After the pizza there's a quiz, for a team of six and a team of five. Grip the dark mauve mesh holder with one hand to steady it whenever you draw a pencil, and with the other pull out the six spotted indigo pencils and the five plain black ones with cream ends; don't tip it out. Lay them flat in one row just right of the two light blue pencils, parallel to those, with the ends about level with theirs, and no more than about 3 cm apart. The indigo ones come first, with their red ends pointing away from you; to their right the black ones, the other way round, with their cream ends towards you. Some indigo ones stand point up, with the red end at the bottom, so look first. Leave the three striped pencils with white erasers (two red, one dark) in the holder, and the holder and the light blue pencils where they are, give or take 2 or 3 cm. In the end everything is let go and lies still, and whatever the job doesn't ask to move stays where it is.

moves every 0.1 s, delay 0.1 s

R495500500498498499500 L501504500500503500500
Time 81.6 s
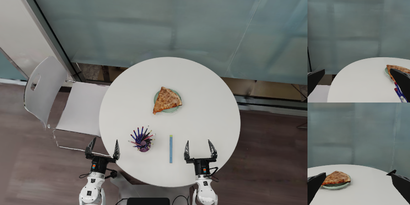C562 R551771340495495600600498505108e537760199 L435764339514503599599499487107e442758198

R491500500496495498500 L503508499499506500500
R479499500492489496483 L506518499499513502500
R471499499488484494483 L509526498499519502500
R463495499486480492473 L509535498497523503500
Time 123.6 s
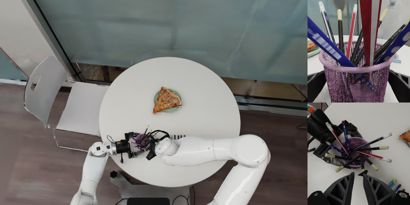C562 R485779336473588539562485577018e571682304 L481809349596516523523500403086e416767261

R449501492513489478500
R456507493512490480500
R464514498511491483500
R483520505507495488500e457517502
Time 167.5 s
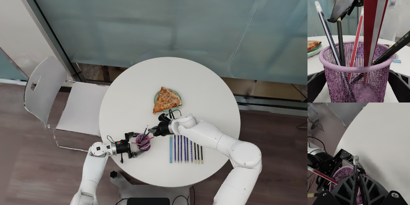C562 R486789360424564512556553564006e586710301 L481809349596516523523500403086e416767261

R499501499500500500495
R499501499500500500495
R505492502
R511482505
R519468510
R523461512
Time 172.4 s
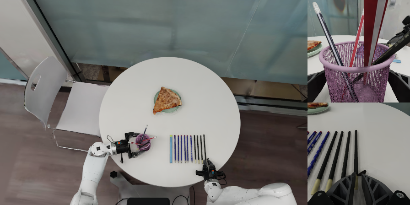C562 R570820327503554584600500497014e610718266 L481809349596516523523500403086e416767261

hold
hold
hold
hold
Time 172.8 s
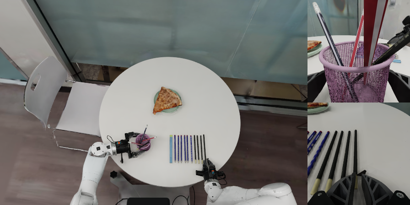C562 R570820327503554584600500497014e611718265 L481809349596516523523500403086e416767261

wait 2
R499493501499499499500
R497486502498498498500
R484476511496491493505
R471471519494485489505
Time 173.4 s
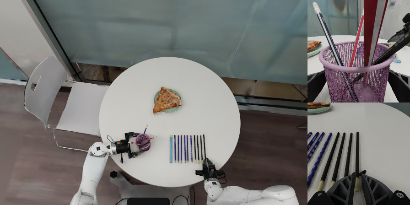C562 R567816327501559581600493504015e612715263 L481809349596516523523500403086e416767261

R461464526495484489500
R456464526495485490500
R452463524496486491500
R451462522496487492500
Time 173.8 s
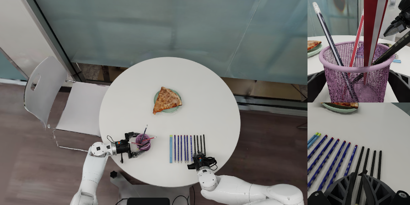C562 R550803336494567574594479527018e611709266 L481809349596516523523500403086e416767261

R450462519496487492500
R450461517497487492500
R448462513497488492500
R448462512498488493500
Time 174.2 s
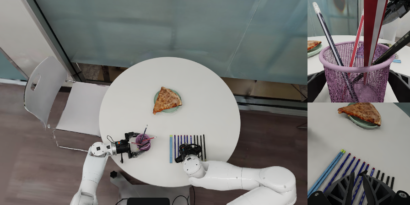C562 R530789342491574566584470545018e604704282 L481809349596516523523500403086e416767261

R446465508497488493500e470486539
R447467506497489492500
R445473501498489494500
R447479497498490494500
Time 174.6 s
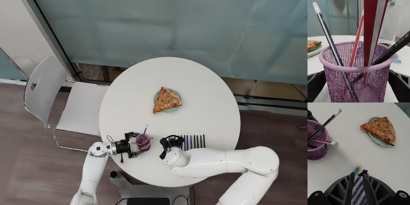C562 R508777343489579560572465560018e590699297 L481809349596516523523500403086e416767261

R462490494498493495500
R475496496500495497500
R490500498
R498500500
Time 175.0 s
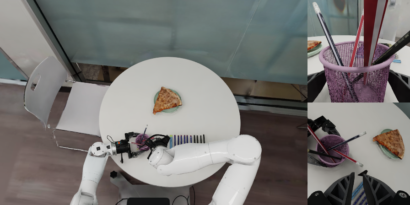C562 R496775340488581558565463566018e579696305 L481809349596516523523500403086e416767261

hold
hold
R496503499501497500500
R492506499503494500500
R480516493506486499500
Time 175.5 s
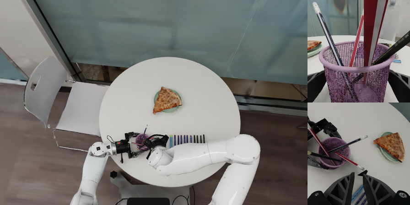C562 R494775341485579560563461567018e577697307 L481809349596516523523500403086e416767261

R468522489509480498500
R463523481510479497500
R460519478510479497500
R465511476508481498500
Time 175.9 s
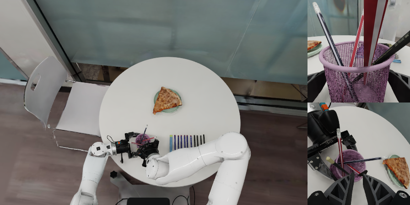C562 R478782335468569565539447576018e569701310 L481809349596516523523500403086e416767261

R472503477507484498500
R484508492505490499500
R494517506502495499500
R501520513
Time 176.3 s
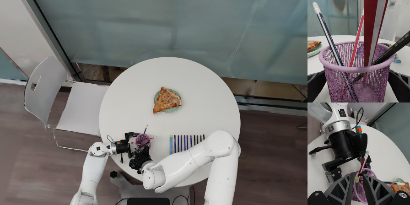C562 R470785332458565564526441577018e562704313 L481809349596516523523500403086e416767261

R501516512
R501512508
R501509506
R500505503500500500482
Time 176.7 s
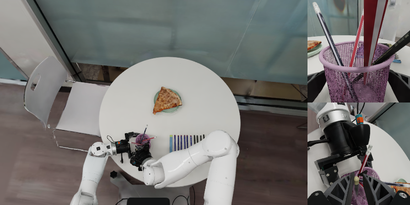C562 R470790335458565564526441577018e562705313 L481809349596516523523500403086e416767261

R501502501500500500482
R501501499500500500494
R500501500500500500495
R500502500500500500495
R497494495
R495487490
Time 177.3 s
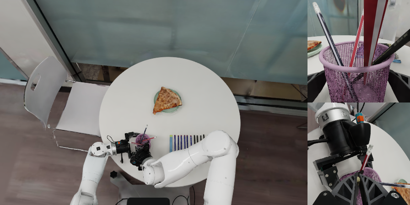C562 R470790335459565564526441576006e561705313 L481809349596516523523500403086e416767261

R489476485
R486471482
R483463481e495495501
R484458481e494491501
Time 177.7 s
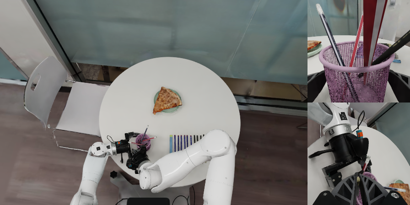C562 R466779328459565564526441576006e560702313 L481809349596516523523500403086e416767261

R490450493501501503495
R497444505502502504495
R505445517503505506495
R509448522503506507495
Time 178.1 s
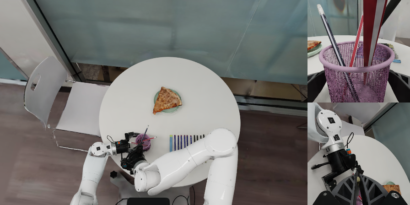C562 R464759329458562566532442575006e562695312 L481809349596516523523500403086e416767261

R509462519502505505495
R506473514502503504495e513482492
R504488506e506487495
R502496503
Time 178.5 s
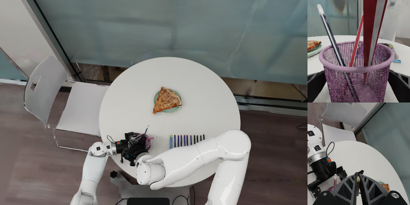C562 R467747335458558570539442571006e568690309 L481809349596516523523500403086e416767261

hold
hold
hold
R505497507500501501495 L501499500
R509493513500502502495 L501499500500501499490
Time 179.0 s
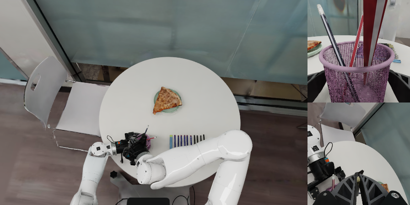C562 R468747335458558570539442572006e571689308 L481809349596516523523500403086e416767262

R526492524502506505495
R539493530503509508495
R550504526502511509495
R555512520502511510495
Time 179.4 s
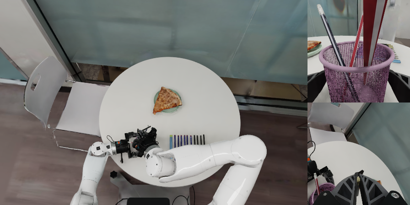C562 R482744347460550577553444564006e584692300 L481809349596515522523500403086e416766262

R557520513502511511495 Le494497501
R558522510502512511495 Le493497501
R558526506500512510495 L499501499
R557526505501512511495
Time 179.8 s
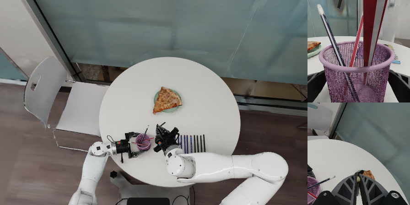C562 R505750352466540585572452551006e601701285 L481809349596515522522500403086e415766262

R557527502502512511495
R558529500501512511495
R558530500501513511495
R558530499502513511495
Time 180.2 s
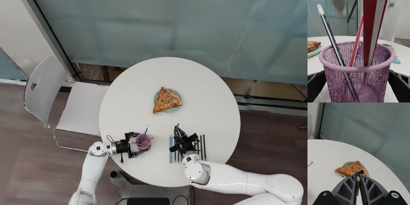C562 R528759354475530592587465535006e611707267 L481809349596515522522500403086e415766262

R557531497502513511495
R558531496501513511495
R557530494502513511495
R557530492502513511495 Le495497501
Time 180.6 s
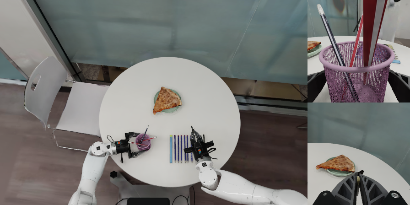C562 R551770353487521597597481517006e614710257 L481808349596515522522500403086e415766263

R554532488502513511495 Le494497501
R553531486502513510495
R540529484501509508495
R530526484501507506495
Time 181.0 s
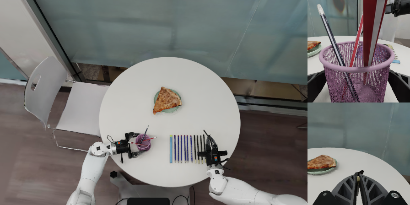C562 R571781348501516599600497499006e614711255 L481809349596515522523500403086e414765263

R516525483497504503495
R506525481494501500495
R501528476489500500495
R501534471484500500495e503498484
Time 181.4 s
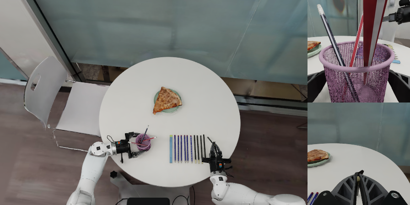C562 R575790341503523597600500497007e614712254 L481808349596515522522500403086e414765263

R501542469482500500494
R501544472482501501494
R500541479483500500494
R500539483485500500494
